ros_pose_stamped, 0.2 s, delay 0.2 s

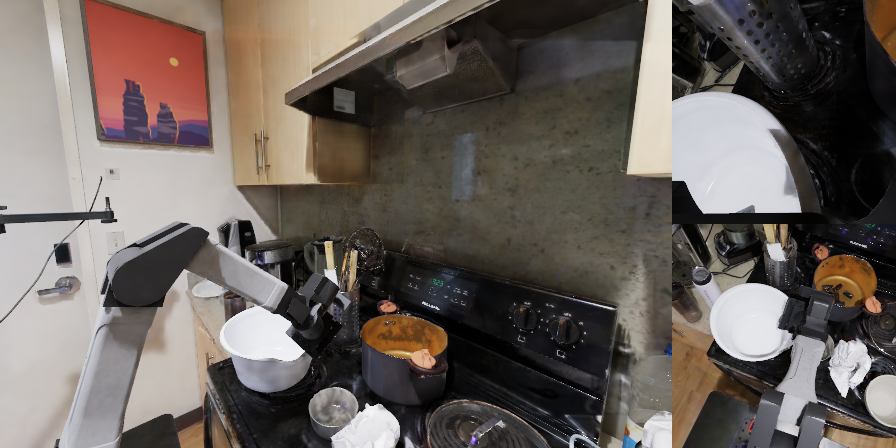R 450 58 112, 62 45 -65, 19 -88 -43, 52. Camera 29 -444 530, 72 68 -14, 68 -73 -1
pose: {position: {x: 0.4503, y: 0.0580, z: 0.1123}, orientation: {x: -0.907, y: -0.014, z: -0.344, w: 0.242}}
gripper: {position: 0.0524}

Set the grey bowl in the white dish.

pose: {position: {x: 0.4563, y: 0.0540, z: 0.1135}, orientation: {x: -0.905, y: -0.014, z: -0.362, w: 0.224}}
gripper: {position: 0.0503}
